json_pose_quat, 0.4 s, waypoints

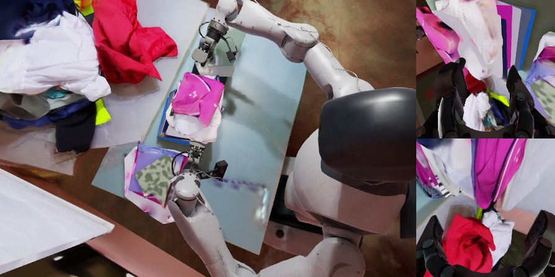R 548 -357 247, 28 86 -44, 3 45 89, 121. L 472 -9 222, 8 -78 -62, 9 63 -77, 54. Camera 366 207 1172, 7 -28 -96, -97 -24 -1
{"right": {"position": [0.548, -0.357, 0.247], "rotation": [0.112, 0.084, 0.844, 0.518], "gripper": 0.121}, "left": {"position": [0.472, -0.009, 0.222], "rotation": [0.055, 0.023, 0.901, -0.430], "gripper": 0.054}}

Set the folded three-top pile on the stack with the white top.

{"done": true}
